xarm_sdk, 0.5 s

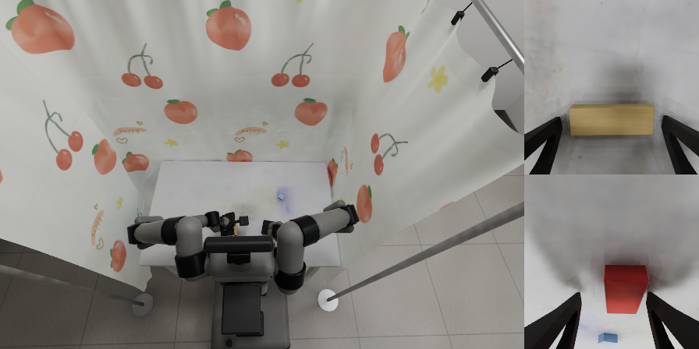R 260 -131 19, 36 -10 -93, 21 98 -2, 58. L 251 69 19, 3 -30 -95, -99 -12 0, 89. Camera -199 -46 1370, 50 -2 -87, -2 -100 1
right.set_servo_cartesian([260.4, -131.4, 18.6, -178.5, 22.0, 168.4])
right.set_gripper_position(543)
left.set_servo_cartesian([250.9, 68.9, 19.5, 179.9, -17.5, -83.1])
left.set_gripper_position(843)

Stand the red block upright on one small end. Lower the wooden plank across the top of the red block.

right.set_servo_cartesian([263.0, -128.0, 14.6, -179.5, 21.8, 168.4])
right.set_gripper_position(546)
left.set_servo_cartesian([251.9, 66.8, 14.8, 179.9, -17.5, -83.2])
left.set_gripper_position(842)
